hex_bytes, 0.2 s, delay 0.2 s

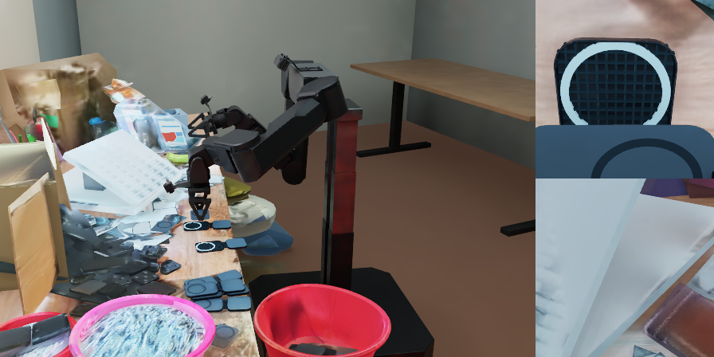R -282 600 2165, -94 31 -13, -14 -1 99, 99. L -209 742 1733, 0 100 0, -14 0 99, 76. Base. Camera 793, 0 34 94, 100 0 0

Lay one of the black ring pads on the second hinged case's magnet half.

8008008008008008000207F17E48738067F07F146D800800800
